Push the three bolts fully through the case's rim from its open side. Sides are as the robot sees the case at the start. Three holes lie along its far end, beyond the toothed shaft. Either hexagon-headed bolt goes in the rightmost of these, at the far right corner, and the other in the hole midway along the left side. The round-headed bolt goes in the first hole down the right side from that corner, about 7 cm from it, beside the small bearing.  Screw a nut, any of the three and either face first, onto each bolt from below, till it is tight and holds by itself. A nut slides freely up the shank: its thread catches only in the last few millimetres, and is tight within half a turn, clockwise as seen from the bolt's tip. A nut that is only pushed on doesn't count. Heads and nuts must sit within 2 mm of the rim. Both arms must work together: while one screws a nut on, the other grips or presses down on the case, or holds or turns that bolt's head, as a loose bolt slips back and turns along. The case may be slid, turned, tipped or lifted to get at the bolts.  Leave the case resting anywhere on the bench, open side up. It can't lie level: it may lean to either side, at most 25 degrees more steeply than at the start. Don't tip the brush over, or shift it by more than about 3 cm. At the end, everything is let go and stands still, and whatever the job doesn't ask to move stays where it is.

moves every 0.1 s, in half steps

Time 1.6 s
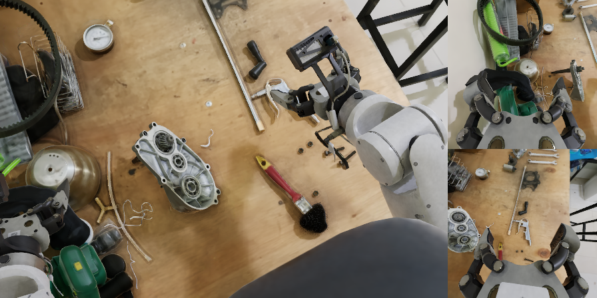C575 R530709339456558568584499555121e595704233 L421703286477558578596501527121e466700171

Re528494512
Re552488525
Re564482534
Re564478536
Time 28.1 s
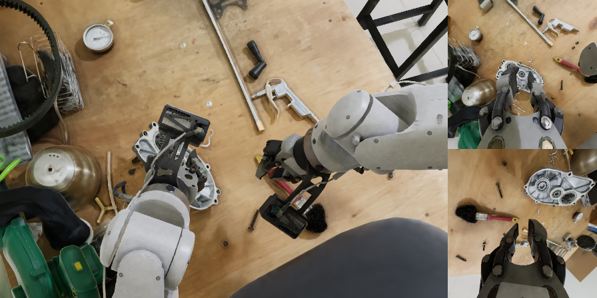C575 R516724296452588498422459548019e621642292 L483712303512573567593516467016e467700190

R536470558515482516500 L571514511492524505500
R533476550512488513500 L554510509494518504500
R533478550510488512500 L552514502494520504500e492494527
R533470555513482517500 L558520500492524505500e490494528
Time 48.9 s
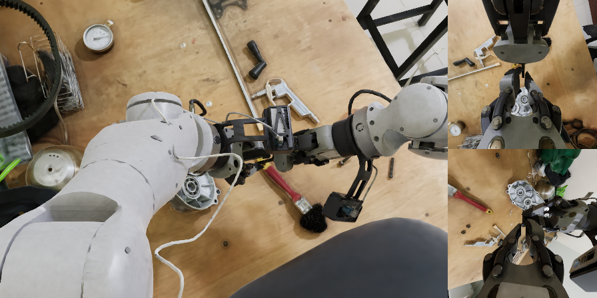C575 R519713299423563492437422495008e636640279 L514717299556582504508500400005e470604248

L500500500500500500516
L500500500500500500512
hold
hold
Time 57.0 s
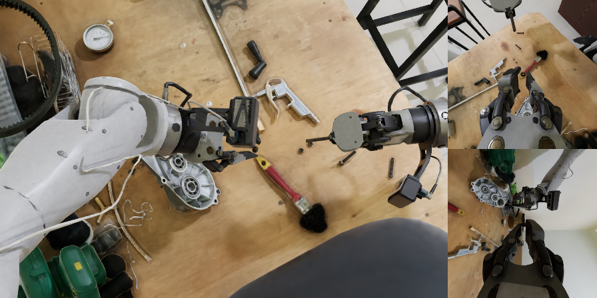C575 R540700305401500487500400500008e639642274 L512707302582558499491511401010e435627243

L523488502494488464491
L522486504495488462491
L524484504495490462491
L523486502495490462491e505542498
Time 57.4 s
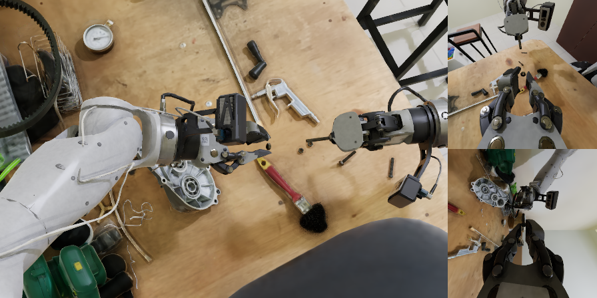C575 R540700305401500487500400500008e639642274 L517703303594533504501508400010e433637242

L523486502495488462491e509542499
L524490498494490464491
L525492501494492470491
Re505506493 L525492503496494475491
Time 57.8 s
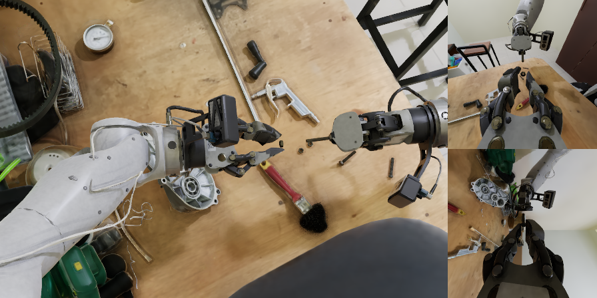C575 R539700305401500487500400500008e639642274 L522700303599510509509503400010e435645241

Re505506493 L518492502498494482491
L514498503499496491491
L514498503
L516498504499500496491
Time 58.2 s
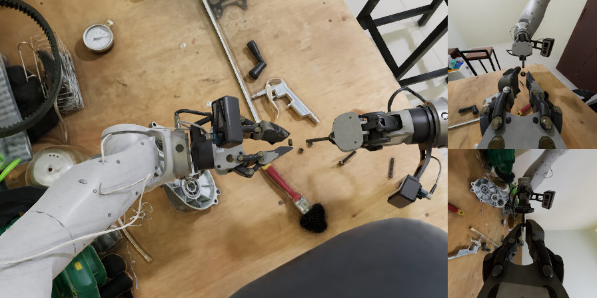C575 R540700305401500487500400500008e640643273 L525700303599504511511501401010e437648241

L514498503
L514498503499498496491
L509498503
L504500501
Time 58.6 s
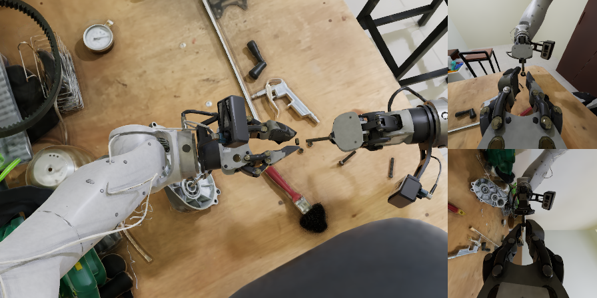C575 R540700305401500487500400500008e640643273 L527700303599502511511501401010e438649242

hold
hold
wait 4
L510504502
L516506502499500502491
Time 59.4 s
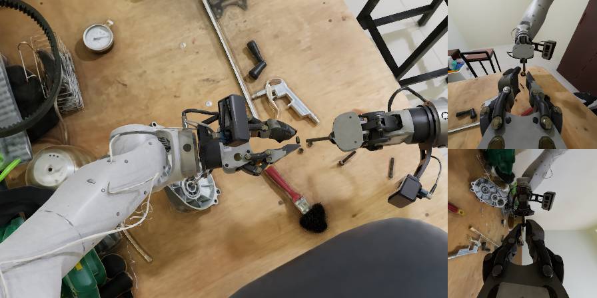C575 R540700305401500487500400500008e640643273 L528700304599502512512501401010e439650242

L520506499
L513502498
L511500500
L508498501
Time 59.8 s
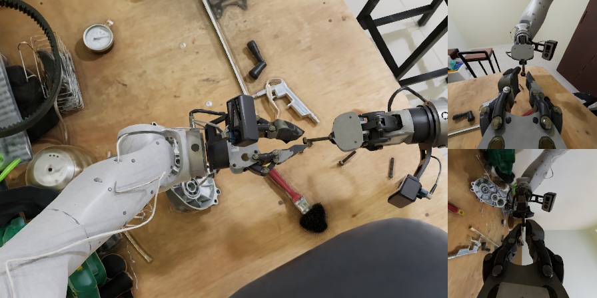C575 R540700305401500487500400500008e640643273 L531701304599502512512501401010e440650242

L506498500
L505500498
L503502497
L503502499
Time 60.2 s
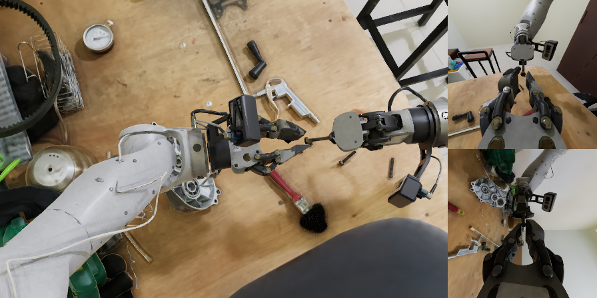C575 R540700305401500487500400500008e640643273 L531701304599502512512501401010e440650242

L502502501
L504500501
L503498503
L502498501
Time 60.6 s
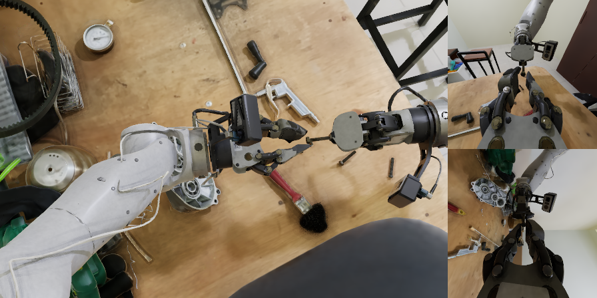C575 R540700305401500487500400500008e640643273 L532701304599502512512501401010e441650243

L503500499
hold
hold
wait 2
L506500500
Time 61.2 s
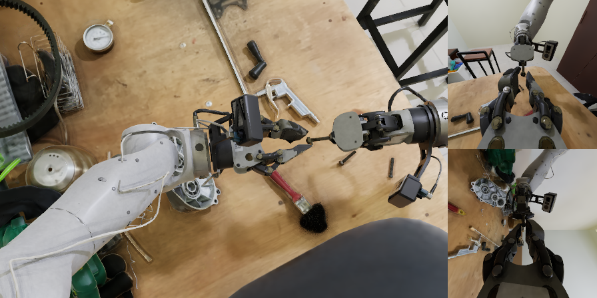C575 R540700305401500487500400500008e640643273 L532701304599502512512501401010e441650243

L512500502
L515500501
L508500501499500502514
L503500499499500502505
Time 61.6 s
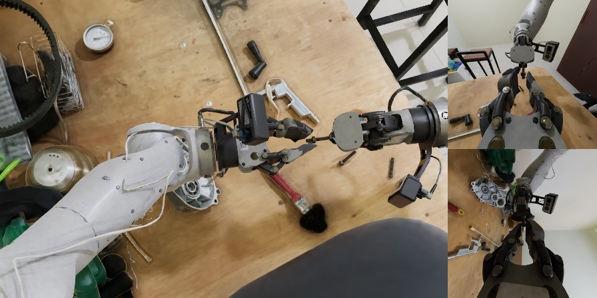C575 R540700305401500487500400500008e640643273 L534701304599503512512500401014e442650243

hold
hold
hold
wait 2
L498500499498500516500
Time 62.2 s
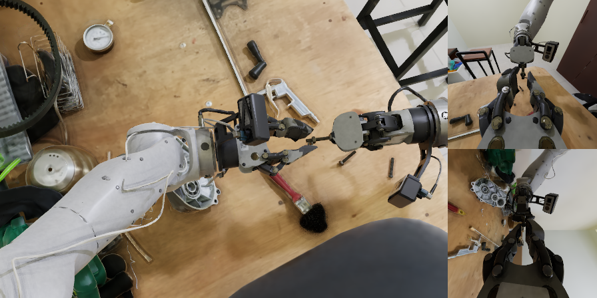C575 R540700305401500487500400500008e640643273 L534701304599506512512500401015e441649243

L498502499497500533500
L497494501497500537500
L498494499496502539500
L499496497496502539500
